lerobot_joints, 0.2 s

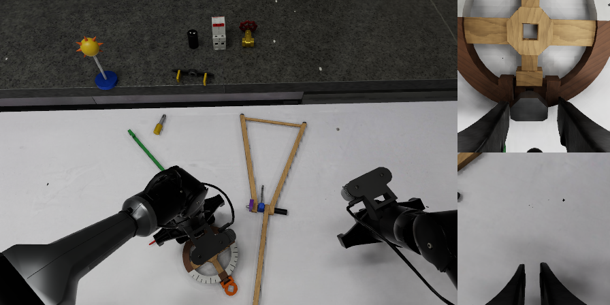R joints 6 69 -43 -2 45 -16, 258 -287 125, 42 2 -91, 36 -92 14, 8. L joints -42 116 -76 -3 57 107, 271 43 32, -3 -2 -100, -52 85 0, 38. Camera 91 -23 710, 48 -2 -88, -5 -100 0
{"right_j1.pos": 6.4, "right_j2.pos": 69.3, "right_j3.pos": -42.9, "right_j4.pos": -1.6, "right_j5.pos": 45.0, "right_j6.pos": -16.5, "right_grip.pos": 8, "left_j1.pos": -42.1, "left_j2.pos": 115.5, "left_j3.pos": -76.4, "left_j4.pos": -3.2, "left_j5.pos": 57.1, "left_j6.pos": 107.3, "left_grip.pos": 38}

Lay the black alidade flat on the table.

{"right_j1.pos": 6.4, "right_j2.pos": 69.3, "right_j3.pos": -42.9, "right_j4.pos": -1.6, "right_j5.pos": 45.0, "right_j6.pos": -16.5, "right_grip.pos": 8, "left_j1.pos": -41.6, "left_j2.pos": 112.0, "left_j3.pos": -79.3, "left_j4.pos": -2.3, "left_j5.pos": 61.1, "left_j6.pos": 104.4, "left_grip.pos": 38}
